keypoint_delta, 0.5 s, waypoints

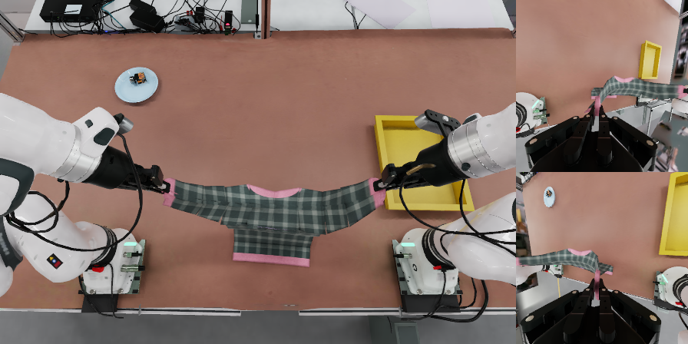R 271 605 197, -43 90 -1, 90 43 0, 11. L -217 603 194, 46 89 0, 89 -46 1, 11. Camera 1038, -1 93 36, 100 1 0

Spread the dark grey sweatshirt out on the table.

R495542568514507500493496500 L506542565482511503501499503
